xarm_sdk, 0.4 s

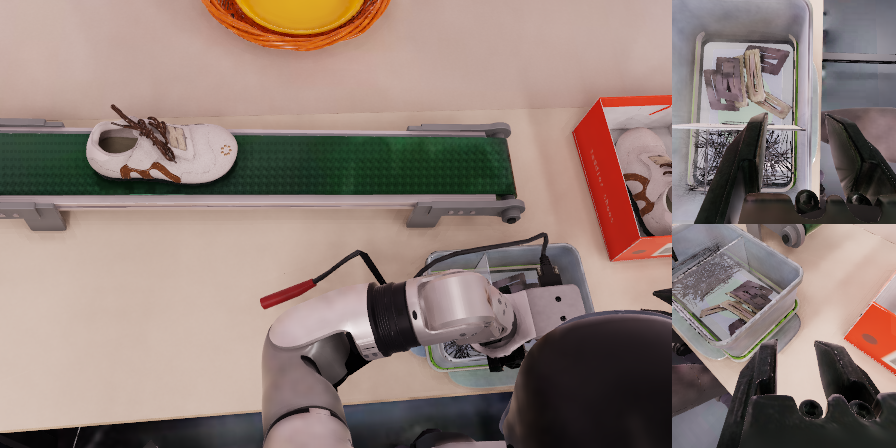R 228 -284 105, 57 58 -58, 71 -71 -2, 26. L 191 -113 93, 5 -56 -83, -100 -8 0, 37. Camera -3 195 852, 40 -13 -91, -4 -99 12
right.set_servo_cartesian([228.2, -284.3, 104.5, -178.4, -54.4, 43.8])
right.set_gripper_position(269)
left.set_servo_cartesian([190.6, -112.8, 93.1, -179.8, -34.2, -85.3])
left.set_gripper_position(385)

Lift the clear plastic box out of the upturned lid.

right.set_servo_cartesian([228.3, -284.3, 104.4, -178.5, -54.4, 43.8])
right.set_gripper_position(268)
left.set_servo_cartesian([190.5, -127.9, 72.0, -180.1, -34.3, -85.5])
left.set_gripper_position(398)
